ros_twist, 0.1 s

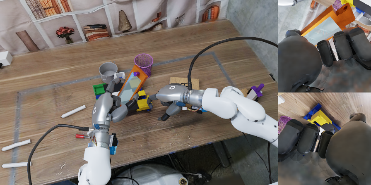R 416 -86 130, -7 33 -94, -96 -27 -3, 50, tips -39 -140 230, -34 -196 230, -10 -145 131, 11 -149 125, 27 -153 115. L 454 7 266, 41 -89 -22, 91 40 7, 56, tips -34 133 238, -35 201 238, -4 146 139, 19 148 135, 33 153 123. Camera 48 86 875, 53 -15 -83, -27 -96 0

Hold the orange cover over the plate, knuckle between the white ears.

right_twist: {linear: {x: 0.037, y: 0.045, z: 0.062}, angular: {x: 0.65, y: 0.22, z: 0.13}}
right_gripper: {position: 0.059}
right_thumb: {thumb_x: -0.005, thumb_y: 0.013, thumb_z: 0.001}
right_index: {index_x: -0.005, index_y: -0.016, index_z: 0.002}
right_middle: {middle_x: 0.000, middle_y: 0.000, middle_z: 0.000}
right_ring: {ring_x: 0.000, ring_y: 0.000, ring_z: 0.000}
right_little: {little_x: 0.000, little_y: 0.000, little_z: 0.000}
left_twist: {linear: {x: 0.000, y: 0.000, z: 0.000}, angular: {x: 0.00, y: 0.00, z: 0.00}}
left_gripper: {position: 0.013}
left_thumb: {thumb_x: 0.000, thumb_y: 0.000, thumb_z: 0.000}
left_index: {index_x: 0.000, index_y: 0.000, index_z: 0.000}
left_middle: {middle_x: 0.000, middle_y: 0.000, middle_z: 0.000}
left_ring: {ring_x: 0.000, ring_y: 0.000, ring_z: 0.000}
left_little: {little_x: 0.000, little_y: 0.000, little_z: 0.000}
